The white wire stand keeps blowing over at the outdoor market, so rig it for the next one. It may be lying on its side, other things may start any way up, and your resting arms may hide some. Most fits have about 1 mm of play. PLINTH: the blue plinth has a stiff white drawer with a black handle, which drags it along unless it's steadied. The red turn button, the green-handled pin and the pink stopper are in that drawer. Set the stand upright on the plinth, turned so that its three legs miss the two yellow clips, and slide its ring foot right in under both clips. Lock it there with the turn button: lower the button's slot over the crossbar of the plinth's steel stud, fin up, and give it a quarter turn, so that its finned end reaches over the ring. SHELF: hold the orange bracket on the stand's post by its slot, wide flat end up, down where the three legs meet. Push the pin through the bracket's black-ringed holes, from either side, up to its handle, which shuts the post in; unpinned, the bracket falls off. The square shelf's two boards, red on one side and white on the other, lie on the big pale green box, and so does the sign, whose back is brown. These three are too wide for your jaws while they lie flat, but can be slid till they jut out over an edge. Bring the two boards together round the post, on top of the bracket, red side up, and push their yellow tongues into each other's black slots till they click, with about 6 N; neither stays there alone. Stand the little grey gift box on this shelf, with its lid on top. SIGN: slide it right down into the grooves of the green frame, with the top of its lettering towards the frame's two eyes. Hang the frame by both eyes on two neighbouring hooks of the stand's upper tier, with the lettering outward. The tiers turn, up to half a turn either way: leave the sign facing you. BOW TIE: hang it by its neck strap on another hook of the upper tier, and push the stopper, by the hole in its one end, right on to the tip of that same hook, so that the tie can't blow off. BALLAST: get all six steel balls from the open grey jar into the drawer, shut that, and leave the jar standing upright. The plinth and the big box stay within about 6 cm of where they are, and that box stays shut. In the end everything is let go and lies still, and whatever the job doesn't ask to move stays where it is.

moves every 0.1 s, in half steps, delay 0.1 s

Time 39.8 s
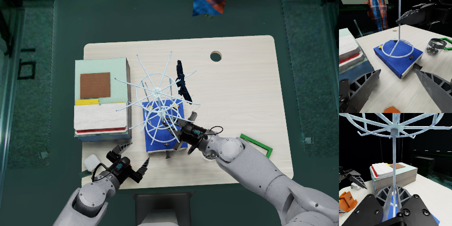C576 R492751306414522547548500588006e581682233 L474769282550557565580500439079e418685181

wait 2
R504508503502498502495
R506516503504498501495
R507514505
R500512502
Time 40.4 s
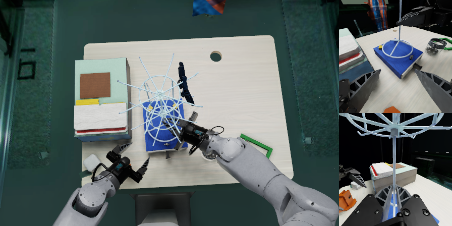C576 R492752306414520547548499588006e579683234 L474769282550557565580500439079e418685181

R500516502
R498518500
R498516500
R498508500
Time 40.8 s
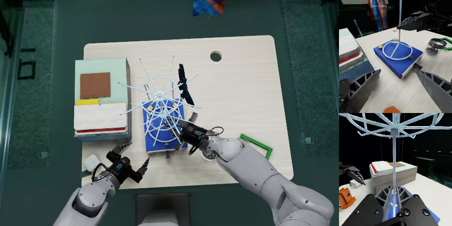C576 R493755306414520547547499588006e577684234 L474769282550557565580500439079e418685181

R500508500
R500508502
R500506502
R500504500
